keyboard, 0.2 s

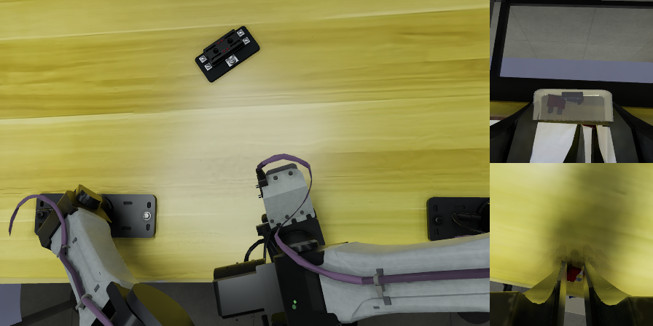R 14 681 -48, -8 96 28, 96 -1 28, 15. L 36 709 -122, 2 88 47, -100 3 -1, 66. Camera 697, -10 99 13, 100 10 0

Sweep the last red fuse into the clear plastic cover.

R> d5 f2 s10 k3 l1 L> s1 x40
